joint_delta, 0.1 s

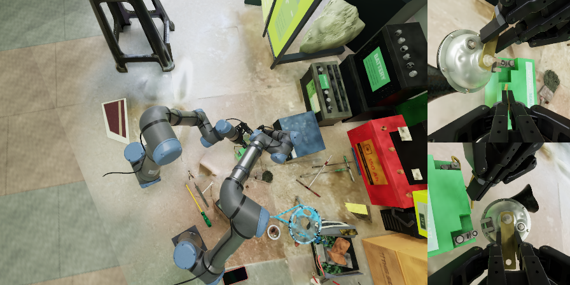R joints -63 -144 -59 -73 129 -150, 682 82 147, -36 52 -78, 20 85 48, 19. L joints -91 -118 -119 -8 68 -14, 600 56 135, 39 -38 -84, 3 -91 42, 3. Camera 281 -95 1440, 11 20 -97, 87 -49 0

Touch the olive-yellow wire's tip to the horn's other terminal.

R495498490508498494481 L502483514501498502497
